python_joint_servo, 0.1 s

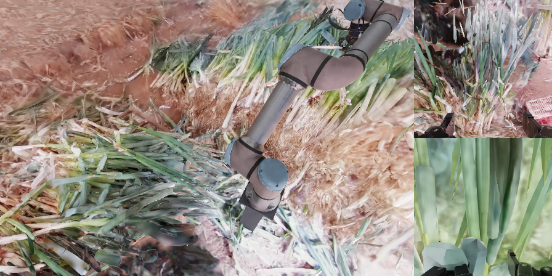R joints -13 -46 34 -81 -103 -192, -111 -1237 722, -23 0 -97, -97 2 23, 48. L joints 71 -127 111 -104 -81 -15, 376 503 854, 52 -2 -85, 3 100 0, 88. Camera 24 8 1361, 30 -52 -80, -87 -50 0
right.servo_j([-0.229, -0.805, 0.599, -1.422, -1.796, -3.348])
right.gripper.move(0.048)
left.servo_j([1.240, -2.221, 1.944, -1.809, -1.415, -0.257])
left.gripper.move(0.088)

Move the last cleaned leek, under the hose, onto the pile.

right.servo_j([-0.236, -0.927, 0.674, -1.426, -1.779, -3.354])
